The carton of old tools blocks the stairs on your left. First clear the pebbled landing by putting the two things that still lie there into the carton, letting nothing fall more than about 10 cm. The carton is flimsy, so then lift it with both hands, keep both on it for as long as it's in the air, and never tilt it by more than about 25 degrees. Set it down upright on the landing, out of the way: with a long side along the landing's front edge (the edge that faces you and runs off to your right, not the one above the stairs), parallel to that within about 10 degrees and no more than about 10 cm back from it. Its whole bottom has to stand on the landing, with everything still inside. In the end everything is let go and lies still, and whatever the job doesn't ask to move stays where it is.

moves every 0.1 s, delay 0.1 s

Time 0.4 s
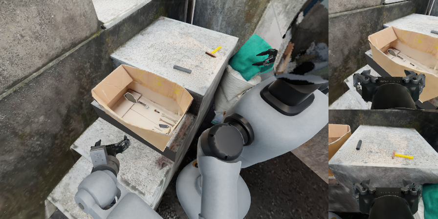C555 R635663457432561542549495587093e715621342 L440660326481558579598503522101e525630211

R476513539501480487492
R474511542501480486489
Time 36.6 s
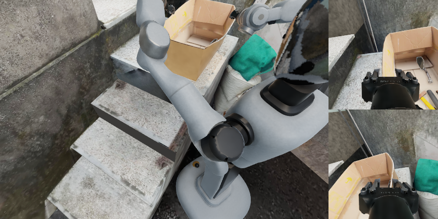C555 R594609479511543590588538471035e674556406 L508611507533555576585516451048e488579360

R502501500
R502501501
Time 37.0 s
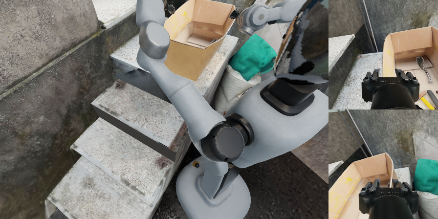C555 R594609479511543589588538471035e674557407 L508611507533555576585516451048e488579360

R502501500
R502501501
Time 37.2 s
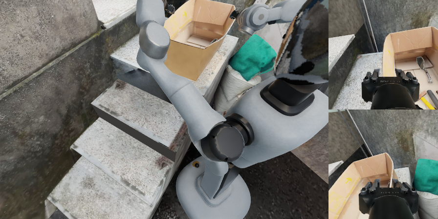C555 R594609479511543589588538471035e674557407 L508611507533555576585516451048e488579360

R502501501
R502501500
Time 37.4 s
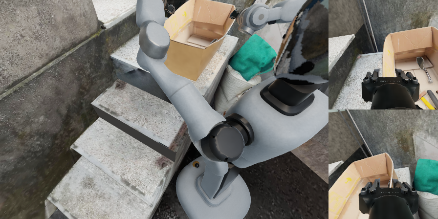C555 R594609479511543589588538471035e674557407 L508611507533555576585516451048e488579360

R502501500
R502501501
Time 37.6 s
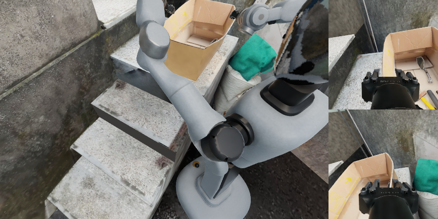C555 R594609479511543589588538471035e674557407 L508611507533555576585516451048e488579360

R502501501
R502501500
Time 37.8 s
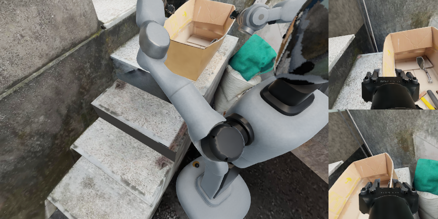C555 R594609479511543589588538471035e674557407 L508611507533555576585516451048e488579360

R502501500
R502501501
R502501501
R502501500
R502501500
R502501501
R502501501
done
